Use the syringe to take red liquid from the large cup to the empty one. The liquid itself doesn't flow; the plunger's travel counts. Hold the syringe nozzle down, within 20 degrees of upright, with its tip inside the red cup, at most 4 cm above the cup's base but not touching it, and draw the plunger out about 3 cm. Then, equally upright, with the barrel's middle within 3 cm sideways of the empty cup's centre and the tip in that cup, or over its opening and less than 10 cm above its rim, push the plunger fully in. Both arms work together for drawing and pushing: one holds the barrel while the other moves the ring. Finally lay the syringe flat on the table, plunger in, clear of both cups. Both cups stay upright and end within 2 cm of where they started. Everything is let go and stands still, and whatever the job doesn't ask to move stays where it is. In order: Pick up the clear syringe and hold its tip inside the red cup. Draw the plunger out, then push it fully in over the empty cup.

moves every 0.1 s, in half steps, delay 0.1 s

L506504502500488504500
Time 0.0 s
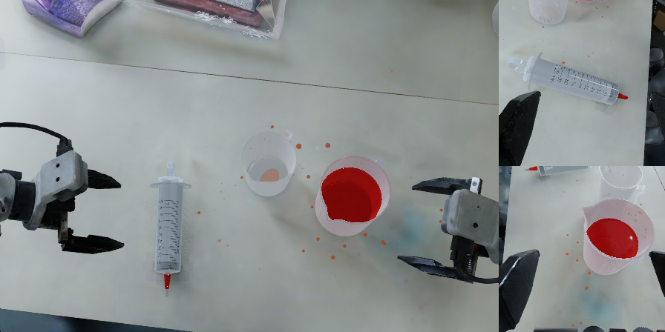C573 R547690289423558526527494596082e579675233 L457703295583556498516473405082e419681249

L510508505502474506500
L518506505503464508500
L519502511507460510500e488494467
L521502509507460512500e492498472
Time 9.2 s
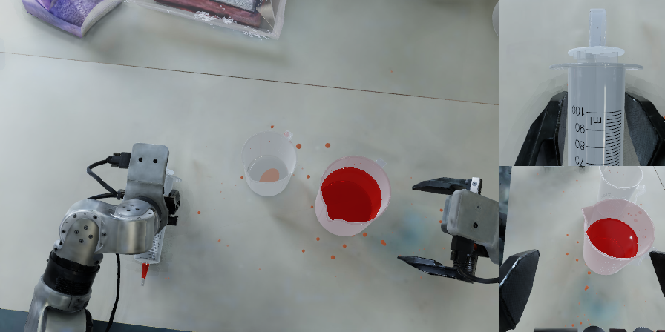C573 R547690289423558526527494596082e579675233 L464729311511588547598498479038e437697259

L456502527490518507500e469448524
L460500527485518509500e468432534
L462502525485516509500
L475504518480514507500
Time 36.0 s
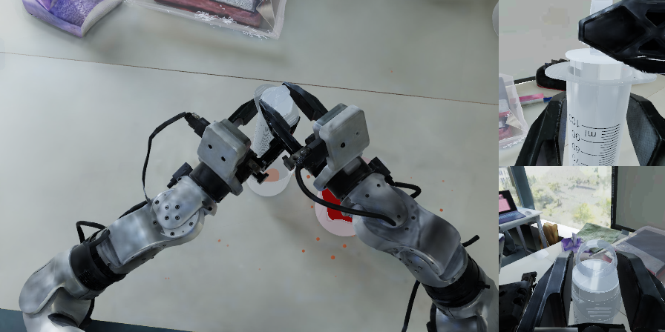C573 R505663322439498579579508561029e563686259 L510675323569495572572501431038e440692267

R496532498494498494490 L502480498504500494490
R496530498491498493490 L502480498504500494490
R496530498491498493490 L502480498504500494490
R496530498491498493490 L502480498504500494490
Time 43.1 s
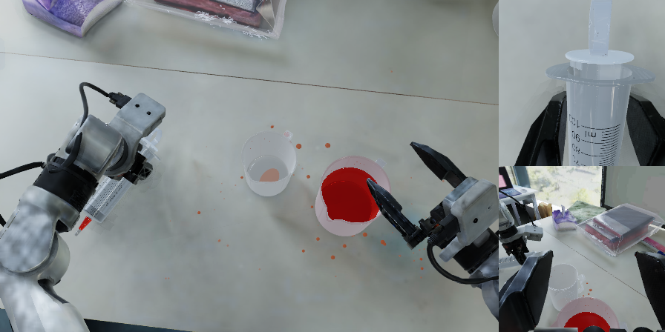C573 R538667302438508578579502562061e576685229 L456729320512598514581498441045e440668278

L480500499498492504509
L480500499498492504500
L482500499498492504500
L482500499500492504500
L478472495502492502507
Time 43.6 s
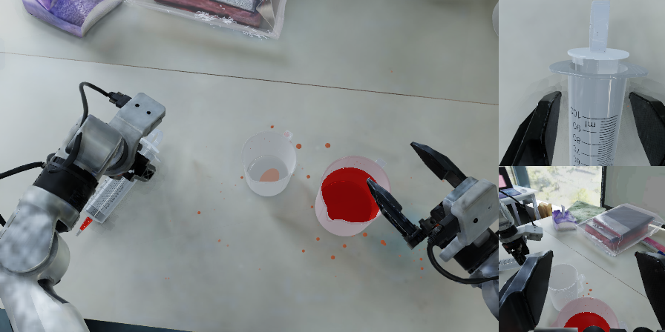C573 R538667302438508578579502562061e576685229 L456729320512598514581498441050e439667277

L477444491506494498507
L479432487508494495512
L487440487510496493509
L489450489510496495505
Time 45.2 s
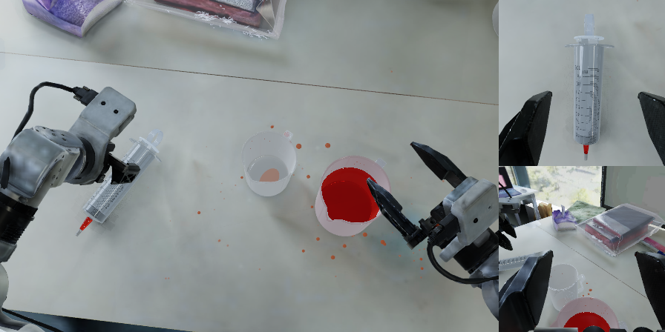C573 R538667302438508578579502562061e576685229 L454708316522593529580499441064e428657267

L486500501498492500500
L486500501498492500500
L486500501498492502500
L486500501498492502500
L486500501498494502500
L488500501500494500500
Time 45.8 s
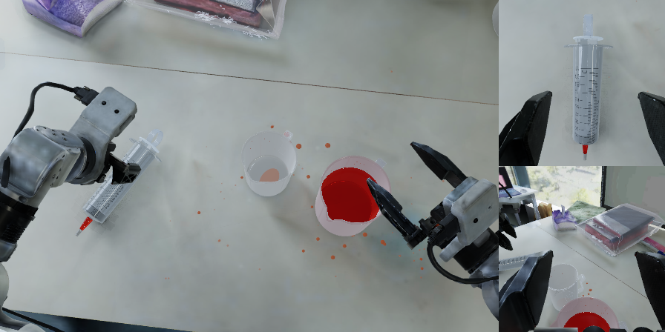C573 R538667302438508578579502562061e576685229 L453708316522593528581499441064e428657267

L486500501500494500500
L486502501500492502500
L484502501498492502500
L484502499498492502500
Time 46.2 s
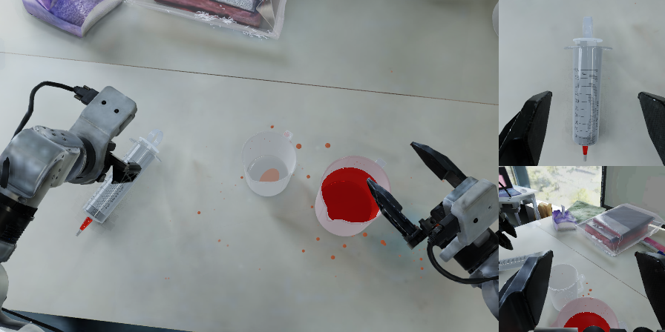C573 R538667302438508578579502562061e576685229 L454707317522593529581499441064e428657267

L484504499496492502500
L486502499498494502500
L484502499498492502500
L484502501498492502500
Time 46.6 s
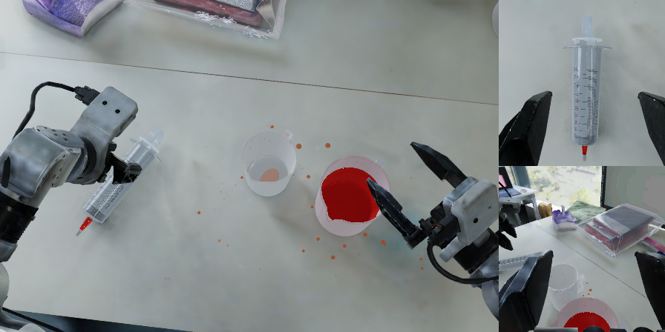C573 R538667302438508578579502562061e576685229 L454707316522593528581499441064e428657267

L484502501498492500500
L484502499498494500500
L484502501498492502500
L480502501500492504500
L480502501498492504500
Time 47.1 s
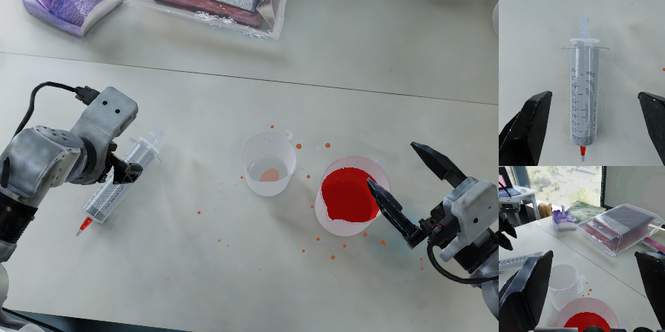C573 R538667302438508578579502562061e576685229 L454707316523593528580499441064e428657267

L484502501498492502500
L484502501498492502500
L484502501498492502500
L484502501498492502500
L484502501498492502500
L484502501498494502500
L486502501498494502500
L484502501500492502500
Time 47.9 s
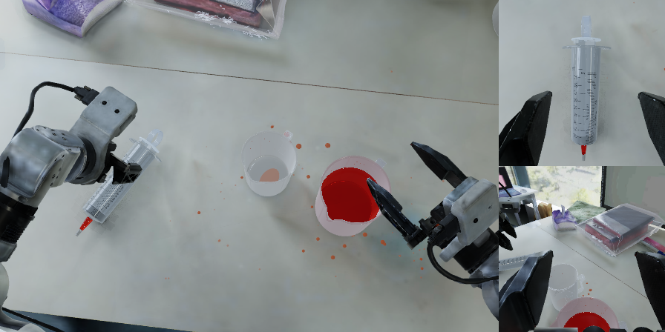C573 R538667302438508578579502562061e576685229 L454707316523593528580498441064e428657267

L482502503500492502500
L484502501500492502500
L486502501498492502500
L486502499498492502500
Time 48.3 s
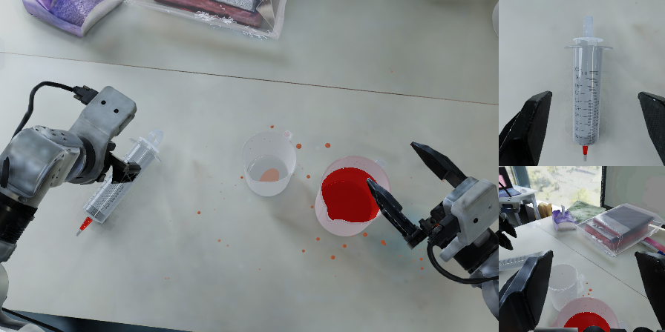C573 R538667302438508578579502562061e576685229 L453707317522593529581499441064e428657267

L486502499498494500500
L488502499498494500500
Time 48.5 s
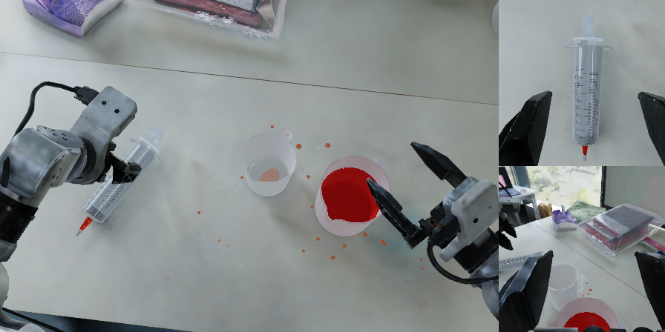C573 R538667302438508578579502562061e576685229 L454707317522593529581499441064e428657267

done
